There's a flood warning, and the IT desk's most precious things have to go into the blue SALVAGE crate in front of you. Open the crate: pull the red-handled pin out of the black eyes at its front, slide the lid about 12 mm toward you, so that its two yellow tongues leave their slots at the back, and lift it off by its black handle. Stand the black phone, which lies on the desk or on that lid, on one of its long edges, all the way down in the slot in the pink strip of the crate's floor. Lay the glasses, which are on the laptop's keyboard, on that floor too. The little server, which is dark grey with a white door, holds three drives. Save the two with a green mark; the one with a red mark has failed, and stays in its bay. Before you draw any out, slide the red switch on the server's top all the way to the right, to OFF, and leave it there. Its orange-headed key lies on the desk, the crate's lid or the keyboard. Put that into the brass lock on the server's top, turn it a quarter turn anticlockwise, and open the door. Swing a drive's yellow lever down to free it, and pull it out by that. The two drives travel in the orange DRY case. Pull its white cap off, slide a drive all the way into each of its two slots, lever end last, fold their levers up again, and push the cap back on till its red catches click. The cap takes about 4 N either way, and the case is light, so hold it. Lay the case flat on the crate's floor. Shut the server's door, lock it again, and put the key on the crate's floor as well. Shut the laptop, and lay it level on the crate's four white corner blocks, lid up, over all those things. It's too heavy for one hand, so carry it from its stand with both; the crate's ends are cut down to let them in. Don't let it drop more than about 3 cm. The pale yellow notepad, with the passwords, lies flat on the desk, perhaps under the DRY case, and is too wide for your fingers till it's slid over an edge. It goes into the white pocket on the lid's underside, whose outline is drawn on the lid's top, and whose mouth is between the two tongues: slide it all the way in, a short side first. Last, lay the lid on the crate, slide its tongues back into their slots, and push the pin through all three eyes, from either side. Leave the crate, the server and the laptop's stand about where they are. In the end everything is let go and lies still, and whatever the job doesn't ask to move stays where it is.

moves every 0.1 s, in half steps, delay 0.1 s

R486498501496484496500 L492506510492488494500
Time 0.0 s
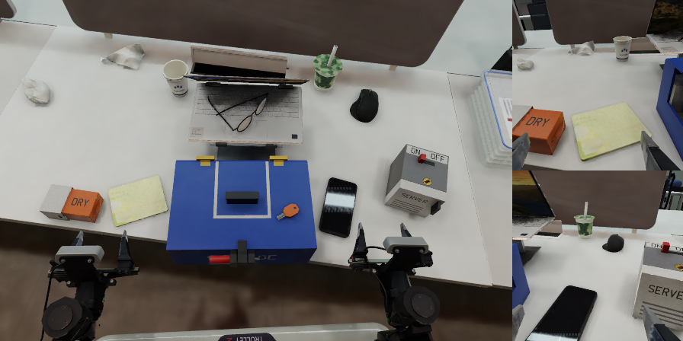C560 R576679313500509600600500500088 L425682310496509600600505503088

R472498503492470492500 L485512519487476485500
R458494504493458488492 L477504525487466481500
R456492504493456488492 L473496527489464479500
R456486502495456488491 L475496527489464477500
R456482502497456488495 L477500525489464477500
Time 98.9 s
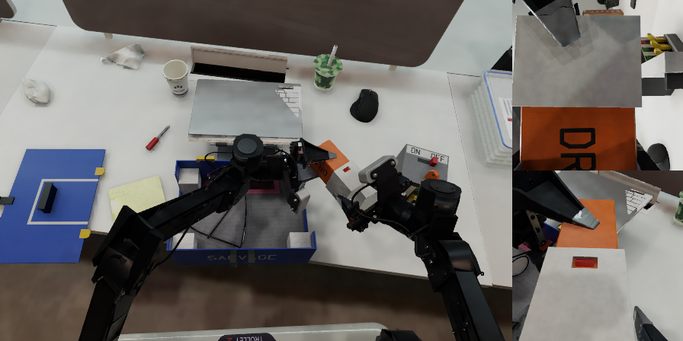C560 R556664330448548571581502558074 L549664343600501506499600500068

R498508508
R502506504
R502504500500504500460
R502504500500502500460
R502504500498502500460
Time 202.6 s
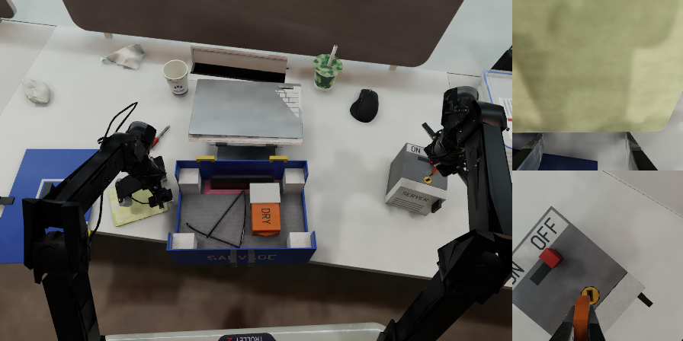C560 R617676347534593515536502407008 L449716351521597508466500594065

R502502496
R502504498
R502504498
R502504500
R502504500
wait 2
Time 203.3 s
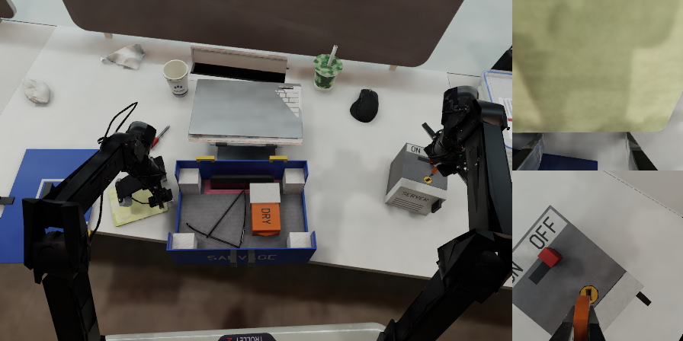C560 R617676347533593514536501407008 L449716351521597508466500594065

hold
hold
hold
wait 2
R472492497502484498493 L492498496500502502500
R442484493504470496493 L482498491500504504500
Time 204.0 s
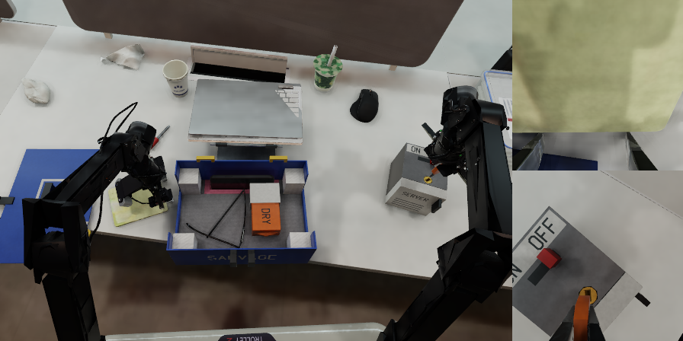C560 R617676347534593513537500407008 L449716351521597508466500594065

R448482496506474496493 L482498491
R448484498508476496493 L483498487498510508500
R440492493508472494493 L483500483497516514500
R444490495508474496493 L483498483497516514500
R444488497510474496493 L483498483495516514500
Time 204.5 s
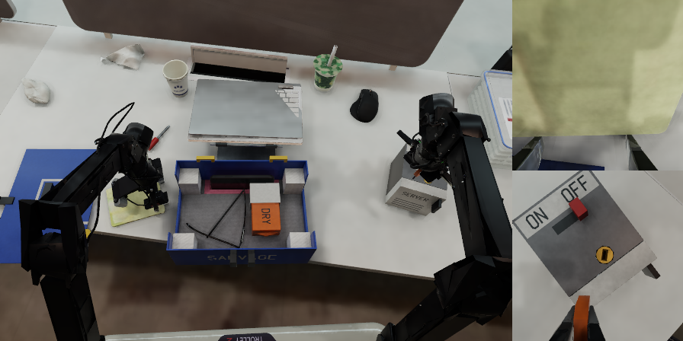C560 R602673345533591524557501418008 L447716349518598506472500596065

R438492493512474495493 L483498483495518516500
R440492493510476496493 L485498485497516514500
R438490495512474497493 L485500485499518514500
R436494491512474495493 L481500485499518516500
R436494491510474494493 L481498485499518516500
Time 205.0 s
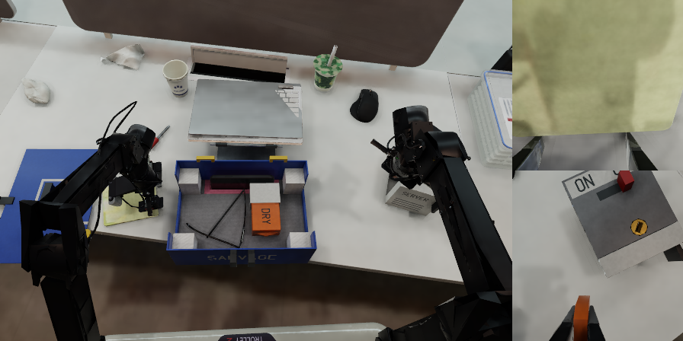C560 R588672342530588536572504431008 L444716346511599502484500599065

R438494493510476494493 L481498485497518516500
R434496493512474495493 L479498485497518516500
R438496493512476497493 L481498487499516514500
R434498495512474497493 L486498489500510510500
R430500495512474495493 L490498496500506506500
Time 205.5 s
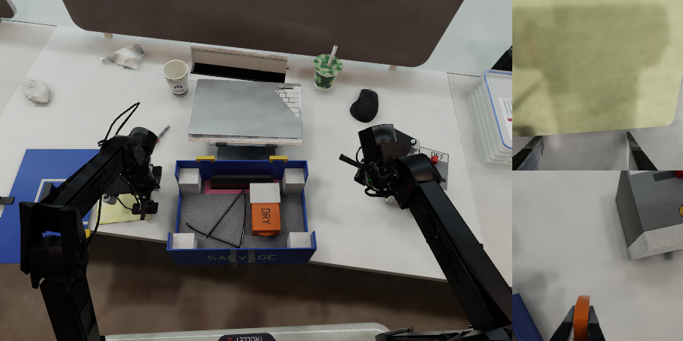C560 R573672339524584548586504449008 L441716343502600500497500600065

R436500497512476495493 L494498498
R436500499512476497493 L494498498
R430502501512474497493 L494498498
R436502501512476497493 L494498498
R434504505512476497493 L496498498
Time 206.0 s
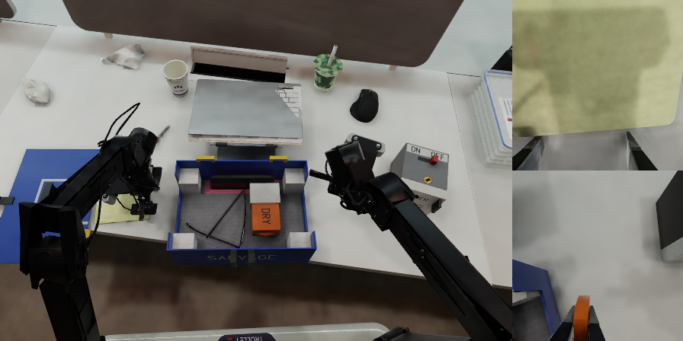C560 R556673337516580558595503468008 L441716343501600500498500600065

R430506507512474497493
R434506507512474499493
R434510509512474497493
R429510511512474497493
R431512511510476498493
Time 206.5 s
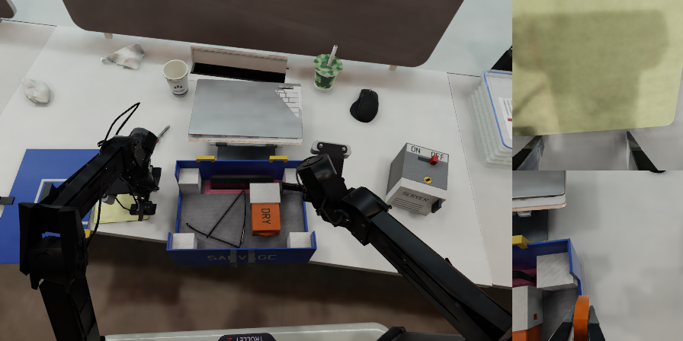C560 R541675338506575566599502489008 L440716343500600500499500600065

R449532512510482498493
R459552510508486498493
R476564509506490500493
R488556509506496502493
R492540510504498504493
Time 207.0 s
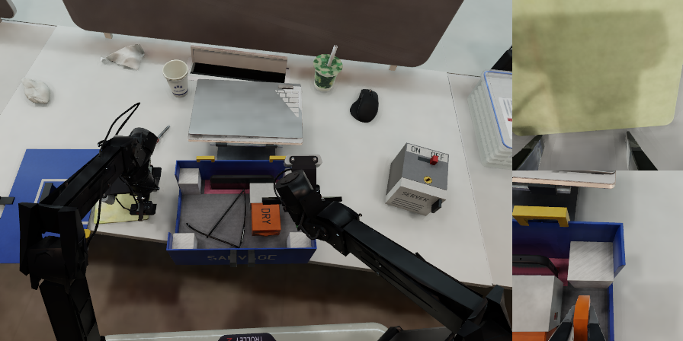C560 R532687338500573569600498502008 L440716343500600500499500600065

R494532510
R494528508
R496528504
R494520504
R494514504
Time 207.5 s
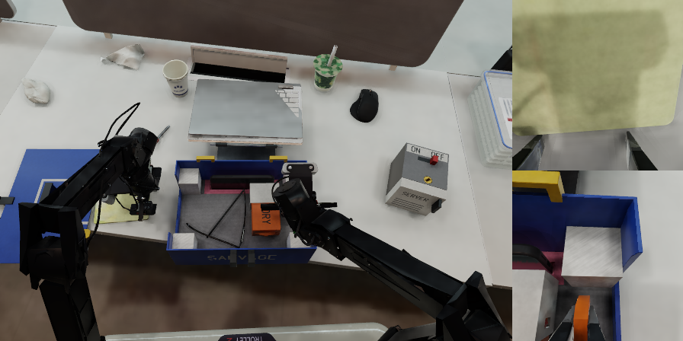C560 R531695339500572569600499502008 L440716343500600500499500600065

R494514504
R496516504
R496516502
R496514502
R496508504
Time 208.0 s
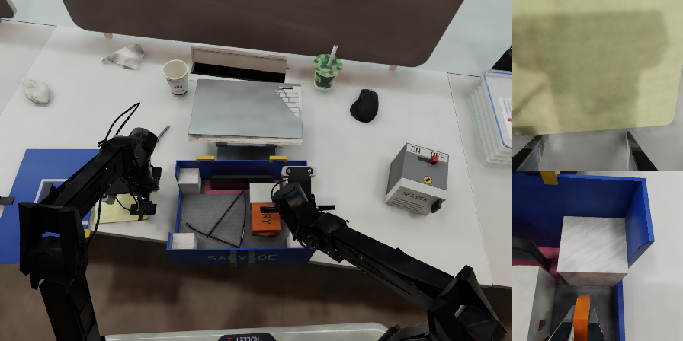C560 R531699339500572569600499502008 L440716343500600500499500600065

R494504504
R494500502
R496500502
hold
R496500502
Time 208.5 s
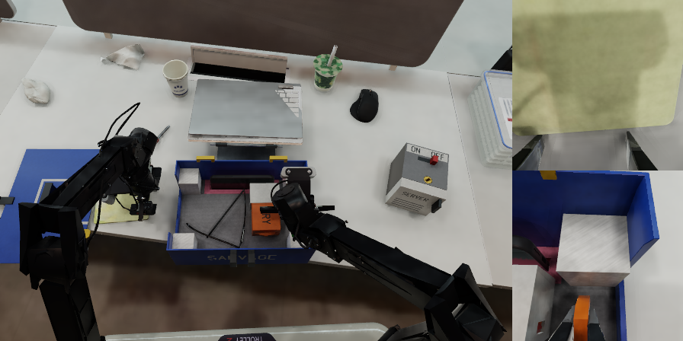C560 R531699339499572570600499502008 L440716343500600500499500600065

hold
hold
hold
hold
R500500500500500500514 L498500500500500500516
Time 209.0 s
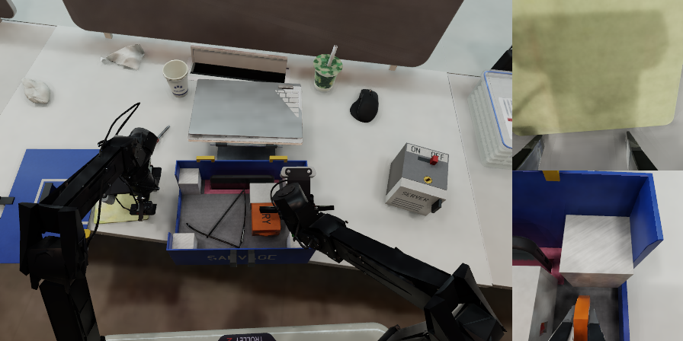C560 R531699339498572570600500502008 L440716342500600500499500600065

R500500500500500500510 L496500500500500500516
R500500500500500500507 L496500500500500500509
hold
L494500500
L490500500500500504500
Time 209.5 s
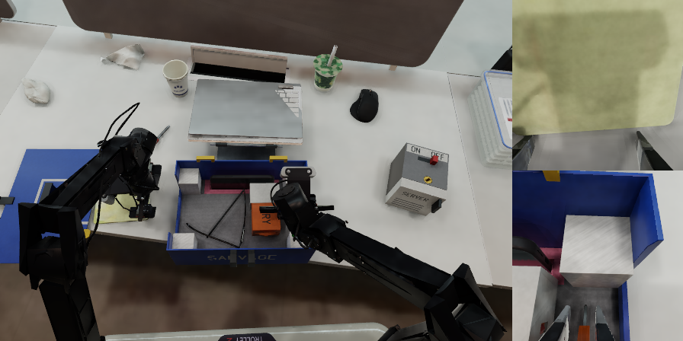C560 R531699340498572570600500503018 L440716342500600500499500600080

L486500501
L484500501500500506500
R500474500 L482500501
R500448500 L482500501500500506500
R500428498 L488500501
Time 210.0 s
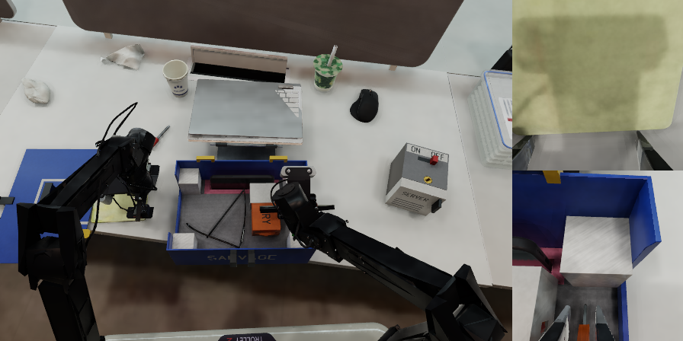C560 R531697340498572570600500503018 L438716342499600500499500600080

R504426496 L492500502
R507428486498500498519 L494500502
R507434482498500498519 L494500502
R507442482498502498511 L496500502
R507466488
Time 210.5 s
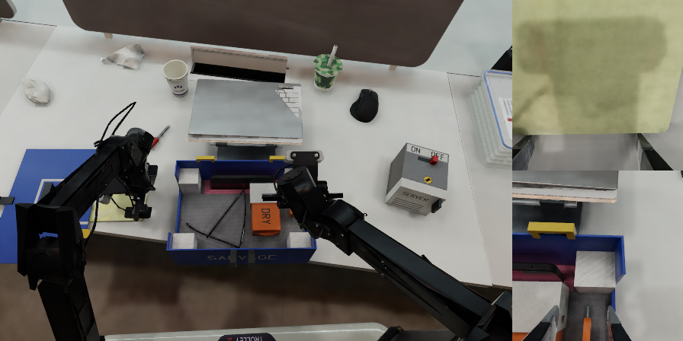C560 R531680339498571570600501503036 L437716342497600500499500600080

R507472488500502498519
R508472490500502498519
R506464492502502500510
R506470494
R504476494
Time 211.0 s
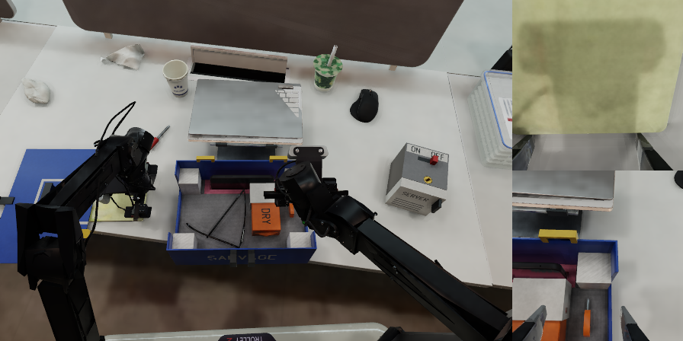C560 R532674337498572570600501502054 L437715342497600500499500600080

R504478494
R504478494
R506480494
R504480496
R504484496
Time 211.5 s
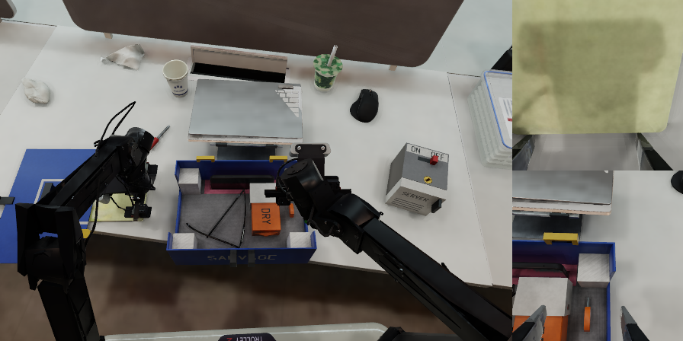C560 R532670336498572570600501502054 L437715342497600500499500600080

R504488498
R504494498
R504494500
R504494500
R504492500
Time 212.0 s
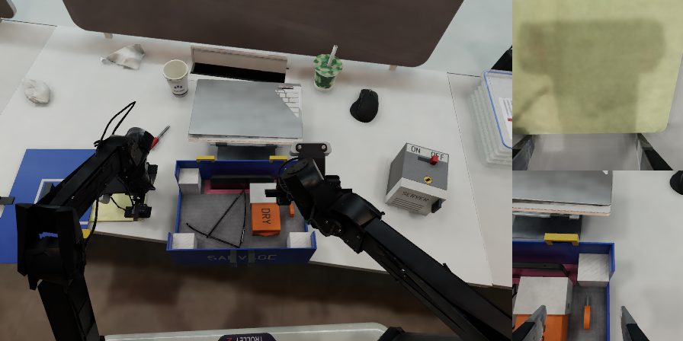C560 R532669335498572570600501502054 L437715342497600500499500600080

R502494500
hold
hold
hold
R515510521497498516500 L490500500500500502500
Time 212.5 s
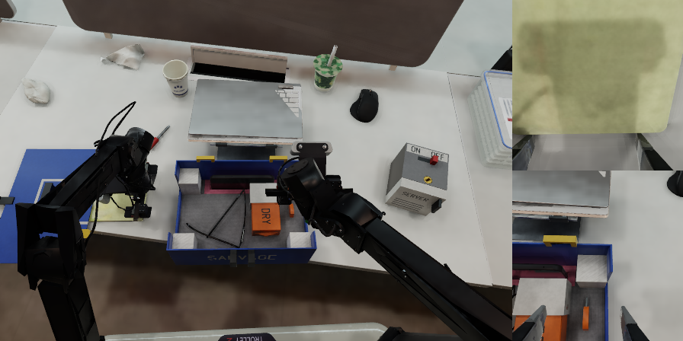C560 R532668335499571570600500502054 L437716342497600500499500600080

R532520542497496532500 L482500501500500502500
R536526556496492542500 L472500501500500504491
R524526555496488546500 L466500500500500506491
R516522555496488546500 L462500498500500506490
R516522555496488546500 L460500498500502506495
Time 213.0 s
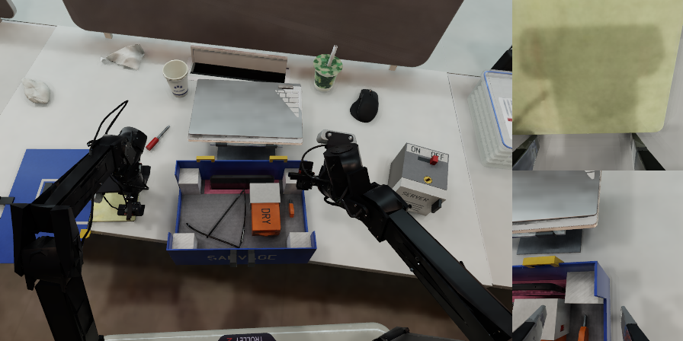C560 R541673345480571567596526501054 L431716343492600500498500600071

R514520553496488546500 L460498498502502506495
R514516551496488546500 L460498498502502506500
R506512546496488548500 L462498498502500510500
R504506546496488548500 L466498498499500512500
R498498550498488548500 L476498499499500518500
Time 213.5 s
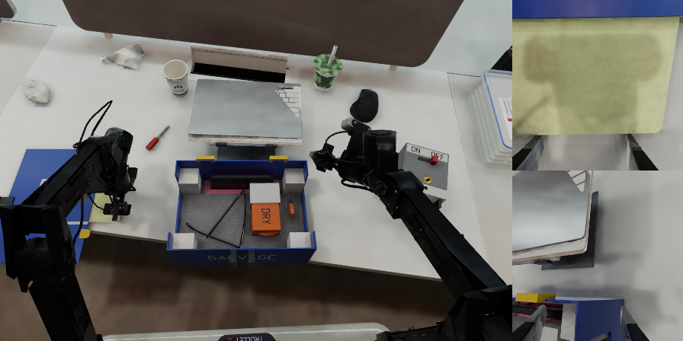C560 R547679357454563562582558502054 L421716343486599500498500600065

R496496552500490548500 L484498499501500524500
R494500554498490548500 L488498499501500526500
R493500558498490548500 L490498500501500526500
R493502562498490548500 L486498499501498526500
R491502564498490548500 L486498499499498528500
